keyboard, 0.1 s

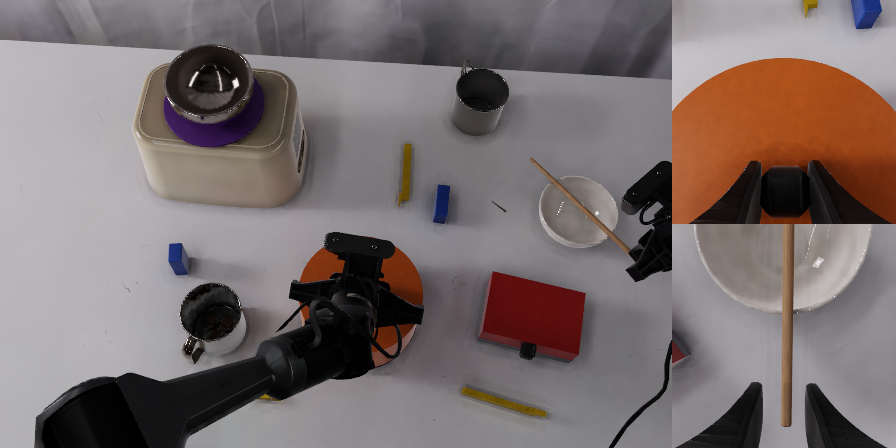R 424 881 388, -15 97 19, 78 0 62, 23. L 33 873 330, 12 81 57, 98 1 -21, 24. Camera 981, 0 90 44, 100 0 0

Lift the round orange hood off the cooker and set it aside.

L> x24
